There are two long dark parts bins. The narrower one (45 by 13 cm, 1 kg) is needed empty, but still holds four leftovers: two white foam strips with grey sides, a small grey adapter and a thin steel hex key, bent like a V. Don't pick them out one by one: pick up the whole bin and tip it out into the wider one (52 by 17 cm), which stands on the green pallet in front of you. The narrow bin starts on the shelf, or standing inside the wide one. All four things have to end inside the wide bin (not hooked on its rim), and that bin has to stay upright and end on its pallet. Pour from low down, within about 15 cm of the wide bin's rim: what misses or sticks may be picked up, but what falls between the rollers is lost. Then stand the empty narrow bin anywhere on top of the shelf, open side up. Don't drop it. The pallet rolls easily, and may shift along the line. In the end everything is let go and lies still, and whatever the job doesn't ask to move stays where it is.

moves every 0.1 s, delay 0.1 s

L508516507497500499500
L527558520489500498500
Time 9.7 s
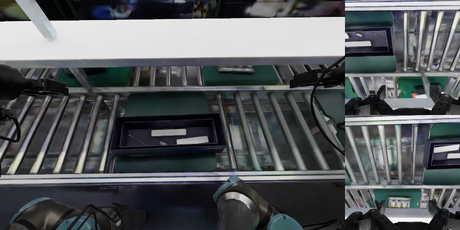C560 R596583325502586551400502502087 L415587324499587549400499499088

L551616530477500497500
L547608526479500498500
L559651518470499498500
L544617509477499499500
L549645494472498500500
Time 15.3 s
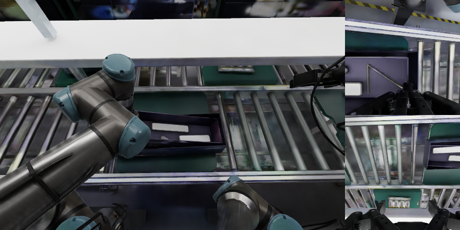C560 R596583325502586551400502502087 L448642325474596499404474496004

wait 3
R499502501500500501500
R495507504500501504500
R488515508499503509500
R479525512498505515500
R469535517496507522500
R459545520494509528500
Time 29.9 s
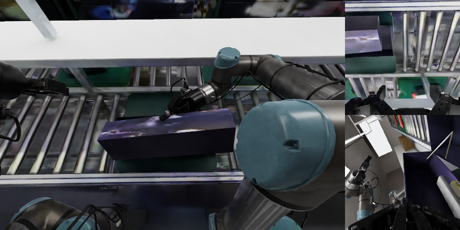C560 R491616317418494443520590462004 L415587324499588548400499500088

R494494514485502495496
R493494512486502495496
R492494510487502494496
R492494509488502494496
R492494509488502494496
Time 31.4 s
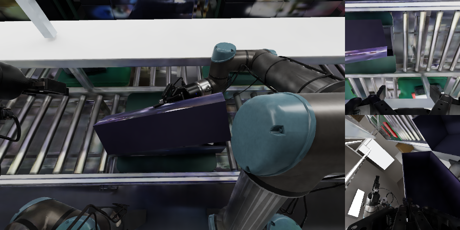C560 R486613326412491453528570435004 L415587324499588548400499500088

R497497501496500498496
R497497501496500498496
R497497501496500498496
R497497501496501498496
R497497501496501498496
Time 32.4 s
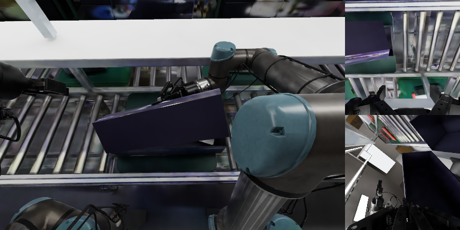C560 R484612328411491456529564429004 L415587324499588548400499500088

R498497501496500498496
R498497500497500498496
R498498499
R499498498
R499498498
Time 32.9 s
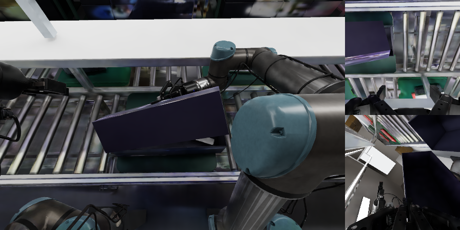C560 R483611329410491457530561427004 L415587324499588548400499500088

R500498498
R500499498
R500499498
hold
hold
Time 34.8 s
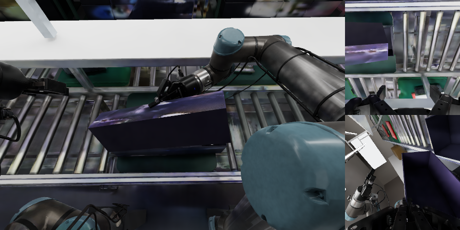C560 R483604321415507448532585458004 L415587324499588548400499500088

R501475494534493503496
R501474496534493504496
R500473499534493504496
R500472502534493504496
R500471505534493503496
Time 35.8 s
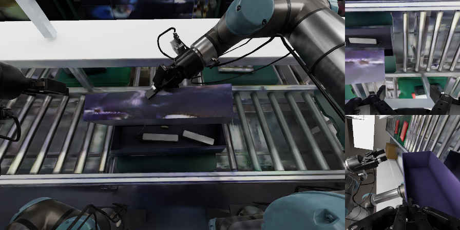C560 R484588321421537452527592528004 L415587324499588548400499500088

R500464524534493504496
R500463527534492504496
R500461531534492503496
R500460534534493503496
R500458539534493503496
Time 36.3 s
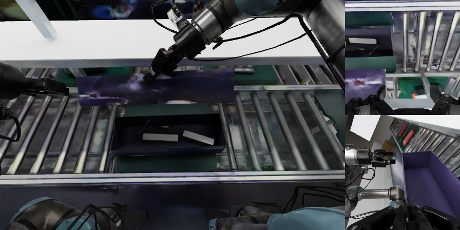C560 R484578328423550461520578560004 L415587324499588548400499500088

R500458542534493504496
R499460543532493503496
R499462542529494503496
R499472532521495502496
R499481522514497502496
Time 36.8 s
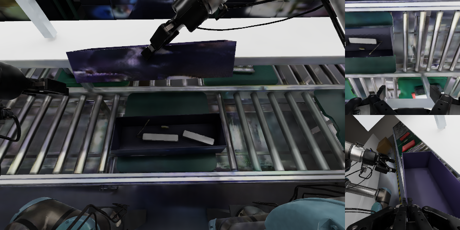C560 R484566340423558473512554583004 L415587324499588548400499500088

R500489513508498501496
R500494508505499501496
R500496505
R500498504
R500498503
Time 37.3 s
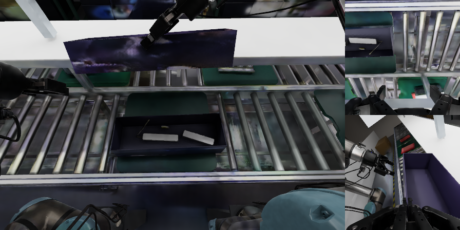C560 R484563344423560477510547588004 L415587324499588548400499500088

R500499502
hold
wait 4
R500503505501500500496
R499510521507499501496
R499520544515497502496
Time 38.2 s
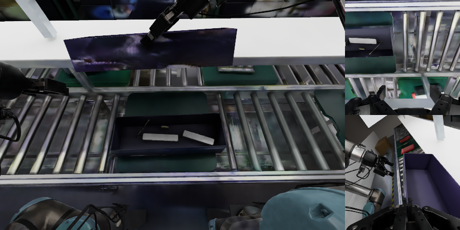C560 R484563345423560478510545589004 L415587324499588548400499500088

R499531568524495503496
R499539586531493504496
R500544595536492504496
R501545595536492503496
R501541585534493502496
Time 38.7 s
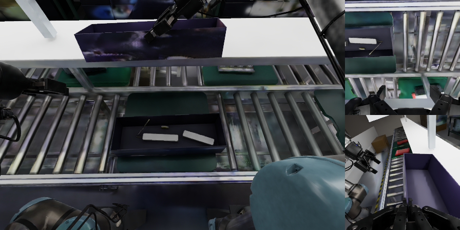C560 R483573368421561491503518598004 L415587324499588548400499500088

R501532566527494501496
R501522544518496501496
R501513525511498500496
R501507513506499500496
R501504506
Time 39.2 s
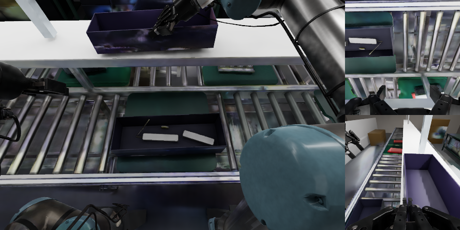C560 R483580383421561500498497600004 L415587324499588548400499500088

R500502503
R500502502
R500501501
hold
hold
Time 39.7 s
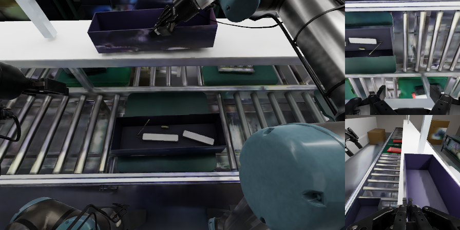C560 R483581384421561501498495600004 L415587324499588548400499500088

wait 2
R500505499499500501496
R500510498498499503496
R500512498498499503496
R500512499
R500509500499500501536
R500506500500500501536
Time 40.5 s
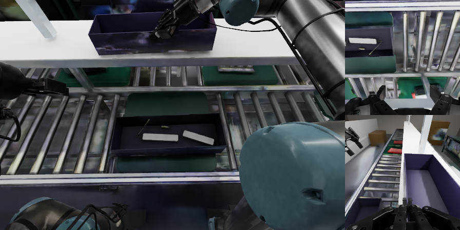C560 R483584384420560500497496600004 L415587324499588548400499500088

R500503500500500500536
R500501500500500500536
R501501500500500500522
R501501500500500500506
hold
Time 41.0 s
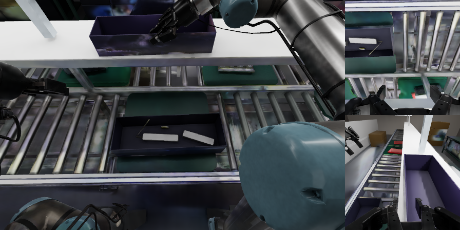C560 R483585384420559500497496600040 L415587324499588548400499500088

hold
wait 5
R501487500
R502476500
R513457496
R524442492
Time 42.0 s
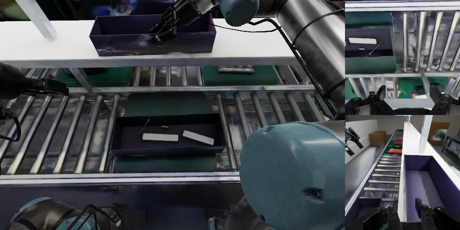C560 R484583384420559500497496600040 L415587324499588548400499500088

R533439486
R538441482
R530456484
R521471488
R511483493
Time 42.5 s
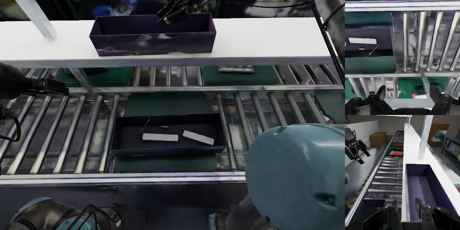C560 R493567380420559500497496600040 L415587324499588548400499500088

R505491497
R502496499
hold
R498502501
R498503502
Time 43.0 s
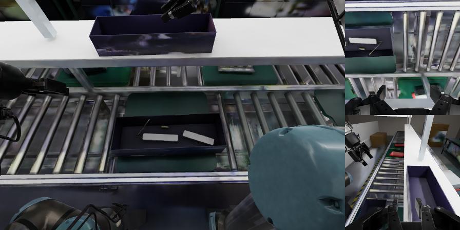C560 R495563379419559500497496600040 L415587324499588548400499500088

R498503502
R498503501
R498504501
R499504501
R499502500
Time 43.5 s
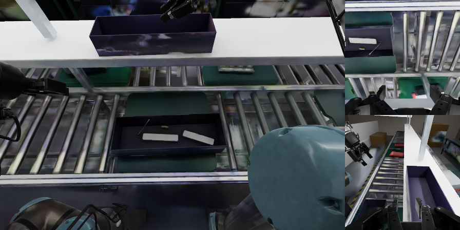C560 R495563379419559500497496600040 L415587324499588548400499500088

hold
hold
hold
hold
hold
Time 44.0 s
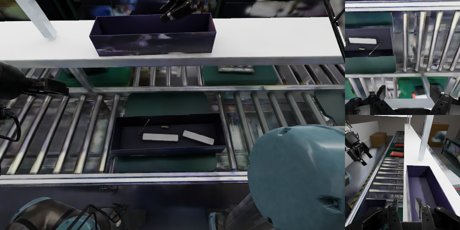C560 R495564379419559500497496600040 L415587324499588548400499500088

hold
hold
hold
hold
hold
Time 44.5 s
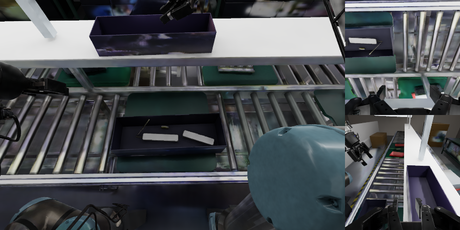C560 R495564379419559500497496600040 L415587324499588548400499500088

hold
hold
hold
hold
hold
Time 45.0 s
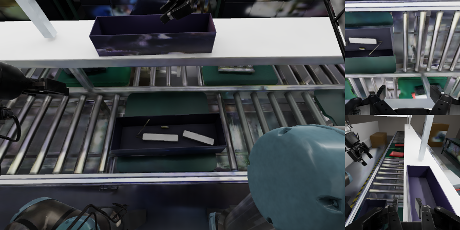C560 R495563379419559500497496600040 L415587324499588548400499500088

done
